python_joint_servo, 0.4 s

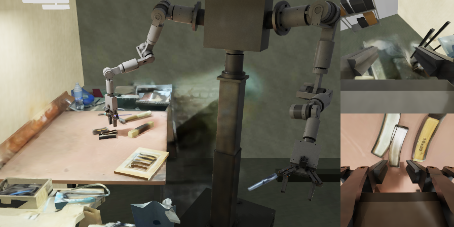R joints 70 -72 -41 -66 36 74 -24, 252 -763 77, -1 0 -100, -29 -96 0, 43. L joints 78 96 -99 -81 11 44 -17, 694 485 219, 74 0 -67, 2 -100 2, 74. Torso joints 440. Base. Head -17 60. Camera 1685 570 852, -80 -49 -34, -52 85 0
right.servo_j([1.216, -1.249, -0.719, -1.150, 0.630, 1.296, -0.423])
right.gripper.move(0.043)
left.servo_j([1.364, 1.670, -1.720, -1.409, 0.185, 0.761, -0.302])
left.gripper.move(0.074)
torso.move(0.440)
base.move(0.000, 0.000, 0.000)
head.move(-0.300, 1.048)

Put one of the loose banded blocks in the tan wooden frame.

right.servo_j([1.262, -1.271, -0.738, -1.053, 0.592, 1.211, -0.438])
right.gripper.move(0.045)
head.move(-0.298, 1.047)
